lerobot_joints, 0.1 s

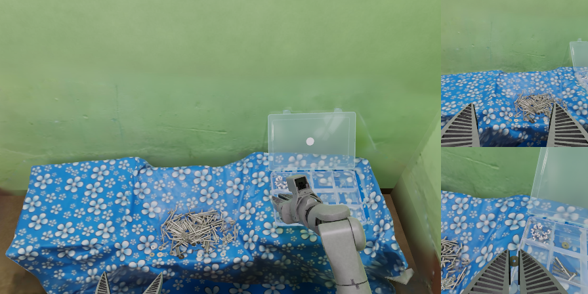R joints -42 -4 -9 -114 -12 -74 24, 627 -120 136, 67 25 -70, 33 -94 -2, 13. L joints 129 -3 -9 -162 -5 17 -6, 329 259 260, 92 0 -40, -1 -100 -2, 119. Camera -11 41 1098, 66 1 -75, 0 -100 -2
{"right_j1.pos": -41.9, "right_j2.pos": -3.9, "right_j3.pos": -9.1, "right_j4.pos": -114.1, "right_j5.pos": -12.1, "right_j6.pos": -74.3, "right_j7.pos": 23.8, "right_grip.pos": 11, "left_j1.pos": 128.7, "left_j2.pos": -2.7, "left_j3.pos": -8.6, "left_j4.pos": -162.4, "left_j5.pos": -4.6, "left_j6.pos": 17.1, "left_j7.pos": -5.9, "left_grip.pos": 99}

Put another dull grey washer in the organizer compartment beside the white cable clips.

{"right_j1.pos": -38.3, "right_j2.pos": -5.5, "right_j3.pos": -6.9, "right_j4.pos": -109.6, "right_j5.pos": -11.1, "right_j6.pos": -73.1, "right_j7.pos": 25.5, "right_grip.pos": 6, "left_j1.pos": 128.7, "left_j2.pos": -2.7, "left_j3.pos": -8.6, "left_j4.pos": -162.4, "left_j5.pos": -4.6, "left_j6.pos": 17.1, "left_j7.pos": -5.9, "left_grip.pos": 99}
